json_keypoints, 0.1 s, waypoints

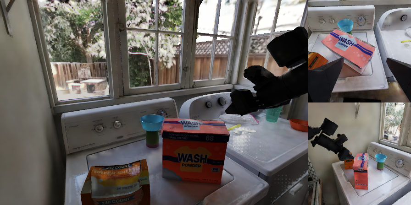R 351 -6 310, 77 -1 -64, -2 -100 -1, 86. Camera 86 418 462, 85 -43 -30, -45 -89 0
{"arm": {"points": [259.4, -4.5, 386.7, 352.7, 46.9, 310.0, 350.2, -59.1, 309.4]}}

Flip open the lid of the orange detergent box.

{"arm": {"points": [249.2, -6.7, 372.3, 344.1, 32.1, 301.0, 346.8, -36.2, 300.3]}}
